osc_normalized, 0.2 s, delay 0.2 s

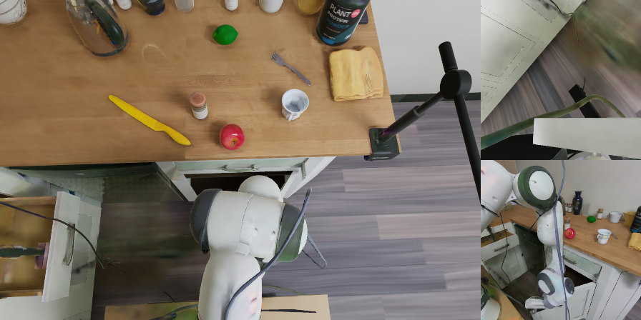R 178 -67 237, -36 51 -78, 67 -44 -60, 47. Camera 241 -32 1456, 30 -3 -95, -4 -100 2

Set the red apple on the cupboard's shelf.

[0.021, -0.023, 0.067, 0.000, 0.000, 0.000, -0.21]
